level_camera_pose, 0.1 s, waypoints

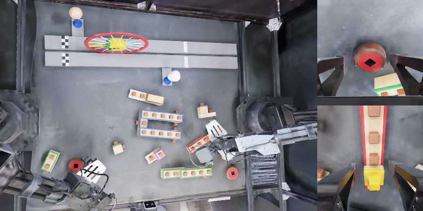R 445 850 -62, 0 100 0, -52 0 85, 50. L -50 849 -154, -16 97 18, -72 0 -69, 62. Camera 870, 27 96 7, 96 -27 0
R611713234500600500448500585050 L487712211484597518428500431062

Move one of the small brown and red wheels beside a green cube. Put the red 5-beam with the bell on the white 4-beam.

R611713235501600500448500586009 L487714212482597519428500431023
